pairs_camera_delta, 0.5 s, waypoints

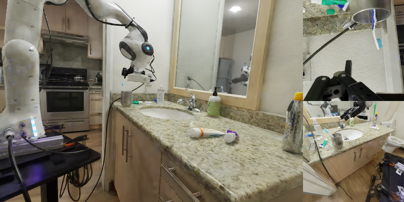R -142 -157 1087, -36 30 88, -93 -9 -35, 76. Camera 214, 5 -99 -14

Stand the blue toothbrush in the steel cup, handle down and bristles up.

position x=-5 y=+1 z=-6 rotation rx=-1.8 ry=-0.8 rz=+1.1 grip=+13
